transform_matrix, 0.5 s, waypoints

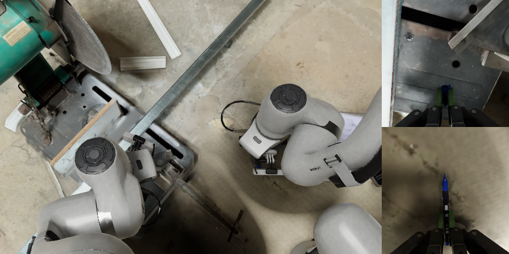R 343 -285 13, 0 0 -100, 51 86 0, 10. L 414 90 89, 1 0 -100, -82 -57 -1, 12. Camera 184 43 1000, 30 -19 -93, -53 -85 0
right matrix: -0.860 0.510 0.001 0.343 0.510 0.860 0.002 -0.285 0.001 0.002 -1.000 0.013; gripper: 0.010
left matrix: 0.569 -0.822 0.014 0.414 -0.822 -0.569 0.001 0.090 0.007 -0.012 -1.000 0.089; gripper: 0.012

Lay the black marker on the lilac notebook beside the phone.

right matrix: -0.861 0.508 -0.008 0.341 0.508 0.861 0.002 -0.286 0.007 -0.002 -1.000 0.027; gripper: 0.000
left matrix: 0.561 -0.828 0.019 0.411 -0.828 -0.561 0.007 0.091 0.005 -0.020 -1.000 0.112; gripper: 0.000
